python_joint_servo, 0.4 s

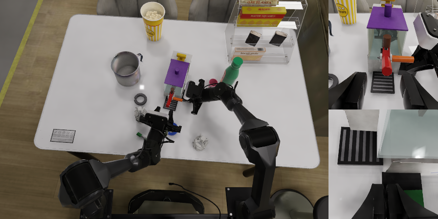R joints 14 128 -92 44 39 -91, 459 -56 41, 22 56 -80, 97 -21 12, 0. L joints -56 101 -45 -58 -42 30, 344 49 150, 92 -20 -35, -22 -98 0, 35. Camera 13 40 978, 38 1 -92, 6 -100 1
right.servo_j([0.251, 2.237, -1.612, 0.774, 0.679, -1.591])
right.gripper.move(0.000)
left.servo_j([-0.972, 1.764, -0.788, -1.012, -0.728, 0.518])
left.gripper.move(0.035)

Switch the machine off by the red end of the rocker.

right.servo_j([0.244, 2.209, -1.643, 0.716, 0.744, -1.514])
left.gripper.move(0.034)
